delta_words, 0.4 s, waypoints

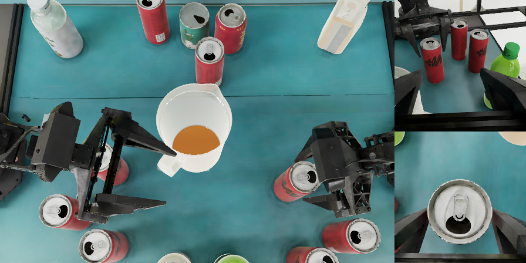R 182 691 115, -57 82 -9, -16 0 99, 64. L -53 535 92, 96 21 -17, -17 -1 -98, 64. Camera 807, -1 96 28, 100 1 0

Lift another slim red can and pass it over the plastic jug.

R left 3 down 3 tipaway 0 close 21 L open 1
